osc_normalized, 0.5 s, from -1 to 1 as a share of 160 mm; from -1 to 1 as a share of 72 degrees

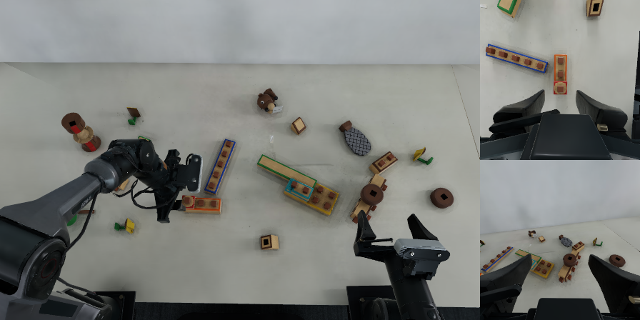R 180 -292 178, 96 1 -29, -3 -99 -13, 99. L 256 143 89, -2 -25 -97, -100 5 1, 55. Camera 2 2 849, 42 1 -91, 1 -100 0

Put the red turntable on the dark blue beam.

[0.000, 0.000, 0.000, 0.000, 0.000, 0.000, -1.00, -0.011, -0.050, -0.184, 0.000, 0.000, 0.000, -0.11]
